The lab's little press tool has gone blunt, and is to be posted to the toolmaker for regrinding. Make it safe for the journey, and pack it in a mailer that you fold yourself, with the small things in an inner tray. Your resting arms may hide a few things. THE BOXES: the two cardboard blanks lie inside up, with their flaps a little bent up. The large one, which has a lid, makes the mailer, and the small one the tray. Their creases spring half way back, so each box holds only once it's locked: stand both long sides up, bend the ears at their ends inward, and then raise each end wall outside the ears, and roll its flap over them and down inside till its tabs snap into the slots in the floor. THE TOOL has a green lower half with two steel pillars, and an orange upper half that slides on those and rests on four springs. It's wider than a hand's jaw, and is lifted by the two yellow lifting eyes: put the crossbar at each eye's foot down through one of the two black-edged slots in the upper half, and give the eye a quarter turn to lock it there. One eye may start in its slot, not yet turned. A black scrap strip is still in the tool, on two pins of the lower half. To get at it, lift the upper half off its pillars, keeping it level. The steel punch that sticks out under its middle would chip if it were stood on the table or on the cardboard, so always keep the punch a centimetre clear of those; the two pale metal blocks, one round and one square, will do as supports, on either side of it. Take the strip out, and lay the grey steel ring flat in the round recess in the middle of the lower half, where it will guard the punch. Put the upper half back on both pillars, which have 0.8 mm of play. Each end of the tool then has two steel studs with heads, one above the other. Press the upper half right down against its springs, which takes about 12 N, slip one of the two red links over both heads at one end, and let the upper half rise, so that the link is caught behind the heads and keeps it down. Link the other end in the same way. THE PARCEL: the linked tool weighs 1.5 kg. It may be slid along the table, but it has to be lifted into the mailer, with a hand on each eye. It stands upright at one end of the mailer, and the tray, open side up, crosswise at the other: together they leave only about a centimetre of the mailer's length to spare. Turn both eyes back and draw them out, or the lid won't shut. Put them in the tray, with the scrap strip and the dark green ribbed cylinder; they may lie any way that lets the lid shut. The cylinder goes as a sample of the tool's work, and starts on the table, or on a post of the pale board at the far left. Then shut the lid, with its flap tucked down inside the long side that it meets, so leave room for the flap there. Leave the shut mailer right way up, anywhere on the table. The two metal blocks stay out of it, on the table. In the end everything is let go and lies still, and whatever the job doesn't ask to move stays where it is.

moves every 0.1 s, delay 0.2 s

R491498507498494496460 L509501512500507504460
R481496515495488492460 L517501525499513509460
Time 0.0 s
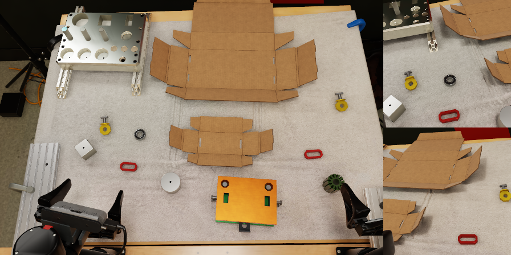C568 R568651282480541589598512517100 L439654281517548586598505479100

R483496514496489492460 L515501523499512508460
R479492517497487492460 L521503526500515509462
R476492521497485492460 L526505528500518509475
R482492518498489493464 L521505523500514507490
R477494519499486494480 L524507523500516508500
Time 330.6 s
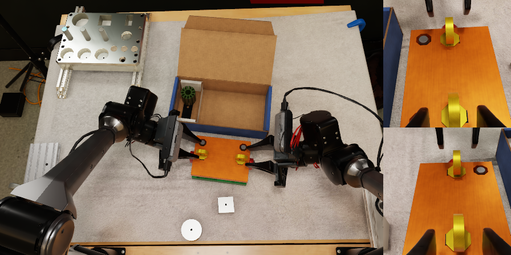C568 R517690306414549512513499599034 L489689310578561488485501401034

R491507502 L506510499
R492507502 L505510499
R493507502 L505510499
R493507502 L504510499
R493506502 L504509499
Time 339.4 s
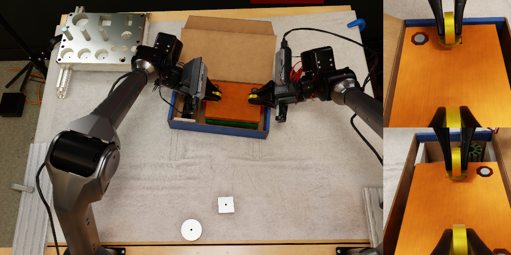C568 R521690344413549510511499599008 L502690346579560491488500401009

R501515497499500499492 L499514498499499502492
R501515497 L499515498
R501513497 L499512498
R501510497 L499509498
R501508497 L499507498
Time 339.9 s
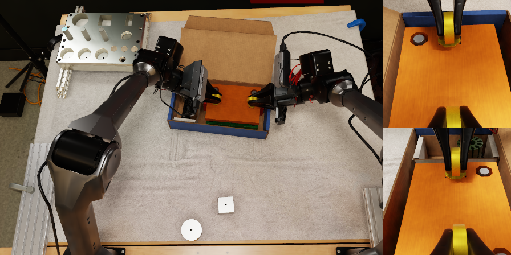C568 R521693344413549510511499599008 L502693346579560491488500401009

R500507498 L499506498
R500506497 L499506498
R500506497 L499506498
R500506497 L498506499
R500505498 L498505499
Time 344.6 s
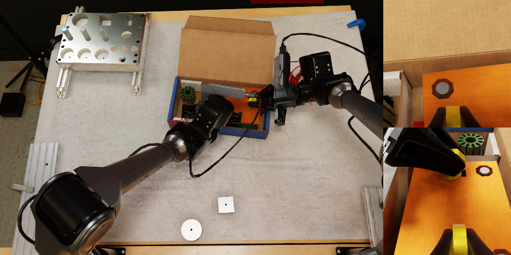C568 R521694344413549511511498599008 L500693348513561578599500484009

L499500504
L500501504
L500501504
L500500504
L500501504
L500501503
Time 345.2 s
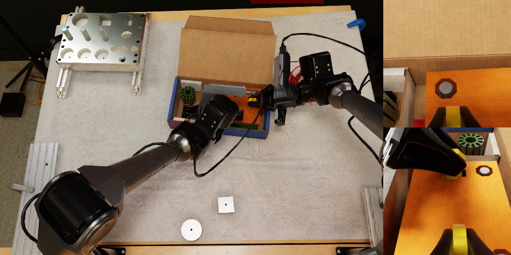C568 R521694344413549511511498599008 L500693348511562578599500486009

L500500502
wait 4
L500500501
L500500502
hold
hold
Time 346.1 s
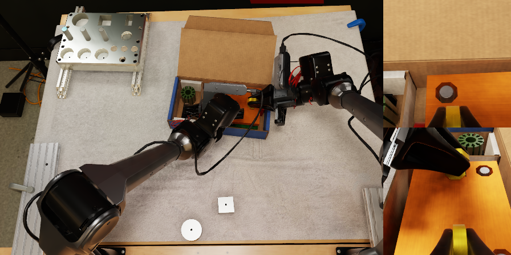C568 R521694344413549511511498599008 L500693349510561578599500487009

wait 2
L500499501
L500498502
L501496502
L501495502
L501493502
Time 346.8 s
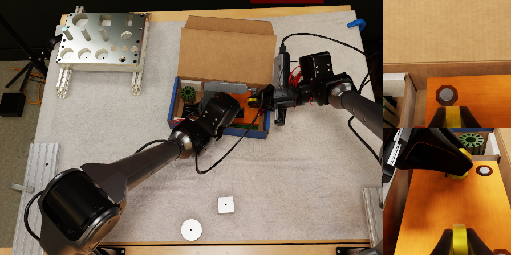C568 R521694344413549511511498599008 L500693349510562578599500488009

L500490501
L500490501
L500488500
L501485500
L501484501
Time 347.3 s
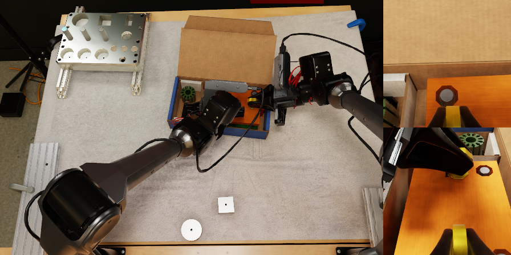C568 R521694344413549511511498599008 L500693350509563577599501488009

L501482501
L501481501
L501483501
L501486501
L501488501
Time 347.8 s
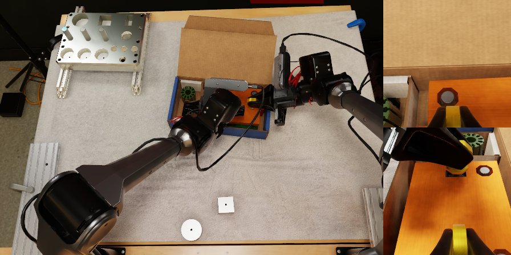C568 R521694344413549511511498599008 L500691349509563577599501487009

L501489501
L501491501
L501494501
L500497501
hold
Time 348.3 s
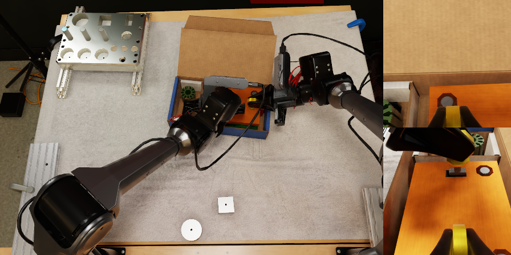C568 R521694344413549511511498599008 L500688350510562578599500487009

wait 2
R501499501 L497494499498503505492
R501497501 L493488497495507509492
R501497501 L491490495493511514492
R501497501 L490496495491514516492
R501497501 L490503494489515517492
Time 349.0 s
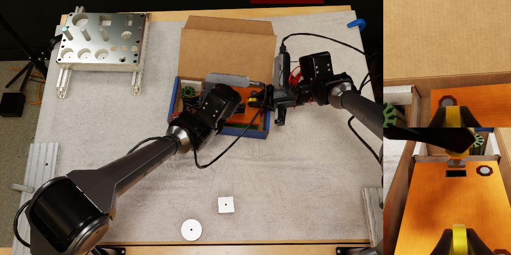C568 R521694344413549511511498599008 L500685349510564576598504483009

R501497502 L490506493488516517492
R501498502 L490506493488517517492
R501498503 L491506493489517516492
R501498503 L491506494489518516492
R501498503 L491507494489518515492
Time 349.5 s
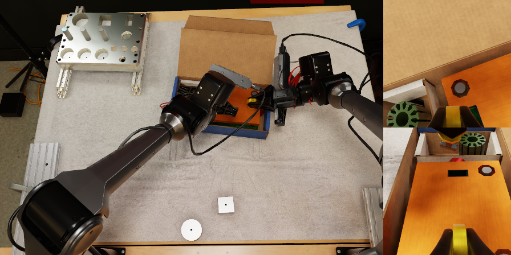C568 R521694343414549510511499599008 L496684348510576564589522460009

R501498503 L490509493488518515492
R501498503 L490511493487518515492
R501498503 L490513492487519514492
R501498503 L490512492487519514492
R501498503 L490512491487520513492
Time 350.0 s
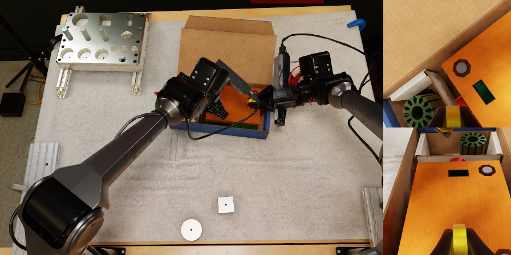C568 R521694343414549510511500599008 L493683346510585551571530437009

R500498502 L490511491487520513492
R500498502 L490511491486520512492
L489511491486520511492
L489511491486521510492
L489511491486521510492
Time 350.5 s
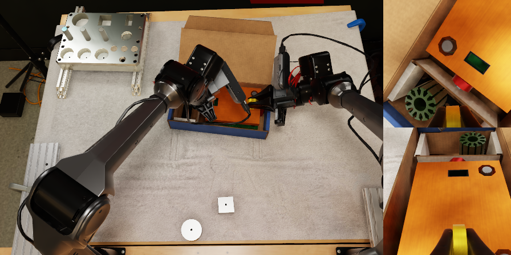C568 R521694343414549510511500599008 L490685345507593536546529416009

L490510491486521509492
L490510490486521508492
L490510490485521508492
L489510490485522507492
L492509491488515505492
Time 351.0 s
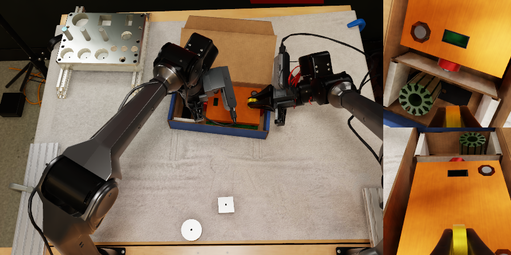C568 R521694343414549510511500599008 L486686343504598518514517402009

L492509490488515504492
L492508491488516504492
L494508492490513504492
L495508492492507503492
L497507493494502502492
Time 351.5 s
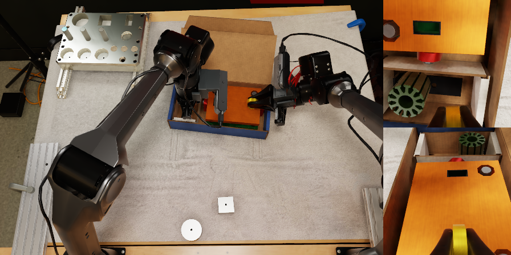C568 R521694344414549510511500599008 L484686342502600506493506400009

L498507494496500501492
L499507495496500501492
L499507495496500501492
L499506495497500501492
L499504497
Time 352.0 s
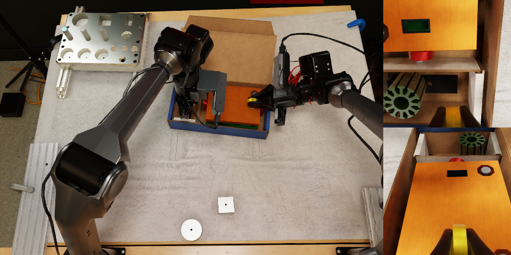C568 R521694344414549510511500599008 L483687341500600502489502401009

L499501499
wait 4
L498508499500502500492
L497516498500504500492
L498522499500503500492
L500524502
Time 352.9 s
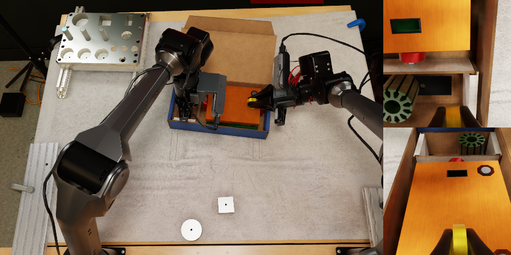C568 R521694344414549510511500599008 L482689339499600500488500401009

L501524504
L501525504
L501523504
L502521504
L502513504
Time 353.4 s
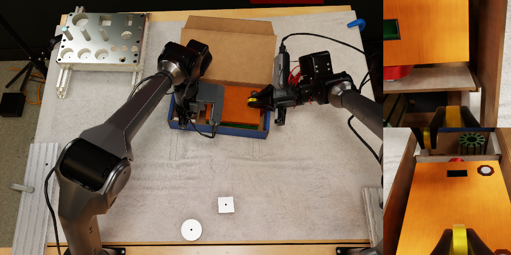C568 R521694344414549510511500599008 L482700339499600499486499401009

L501506503
L501502503501501499514
L501500502501501499506
L501500502
hold
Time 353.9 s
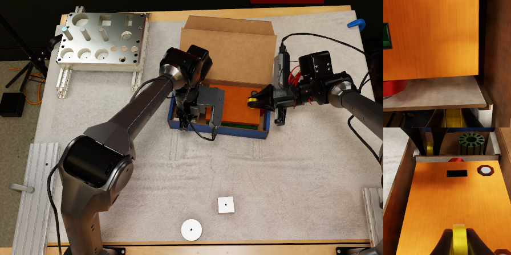C568 R521694344414549510511500599008 L482703339499600499486499401014

hold
hold
hold
hold
hold
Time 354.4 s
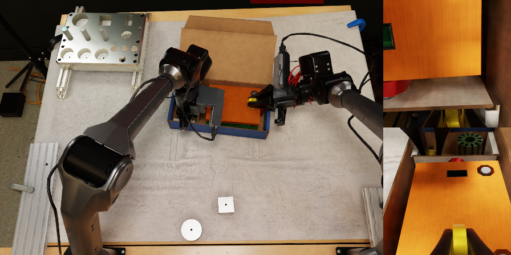C568 R521694344414549510511500599008 L482703340500600500485500401015

L500485500
L500470499
L500457499
L499449500
L499462500
L499479499
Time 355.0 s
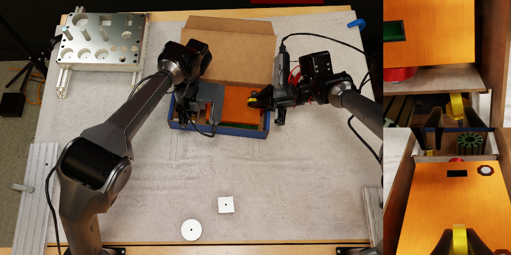C568 R521694344414549510511500599008 L482696340500600499485499401015

L500491498
L500495499
L499495500
L499495500
L500496500
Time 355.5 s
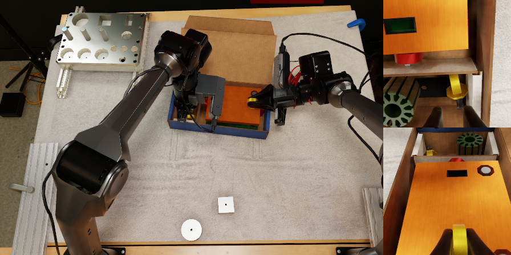C568 R521694344414549510511500599008 L482690340500600500485500401015

L500496500
L500497500
L500498500
hold
hold
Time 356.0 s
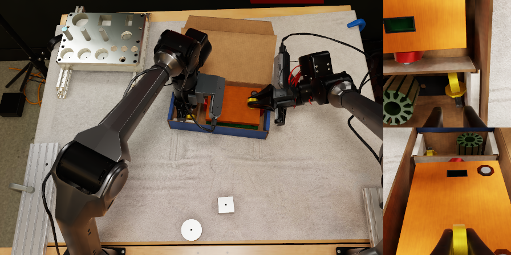C568 R521694344414549510511499599008 L482689339500600499485499401015

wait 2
R501502500499508500492 L500499504499500492500
R502503500499515500492 L501499507498500485500
R503503500499521500492 L500499509497500479500
R503503500499523500492 L500500510497500477500
R503503500499525500492 L501501509497501476500
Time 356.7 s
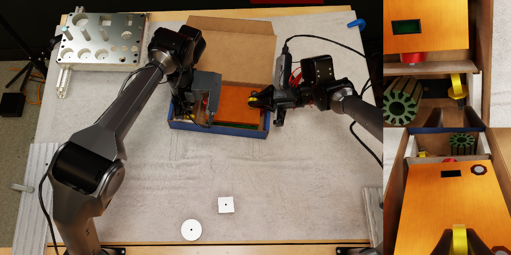C568 R522694344415549518520499598008 L482688341509600498486500401015

R504503500498525500492 L502500509497501475500
R504503501498525500492 L502500509497501475500
R504503501498525500492 L502500509497501476500
R504503501498526500492 L502501509496501476500
R504503500499526500492 L502504508495501476500
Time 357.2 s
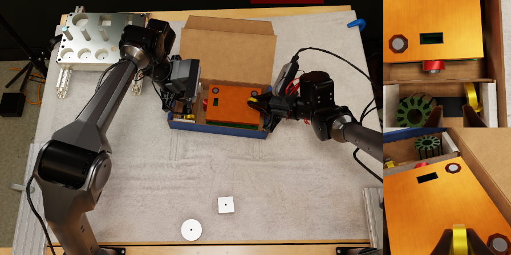C568 R522694344424549543549499587008 L482686345542591495487500401015

R504503500499526500492 L502505508495501476500
R504503500499526500492 L501504509496501476500
R504504500499518500492 L501504507497501483500
R504504499499518500492 L502503507498501484500
R504504499499518500492 L501502508498501483500
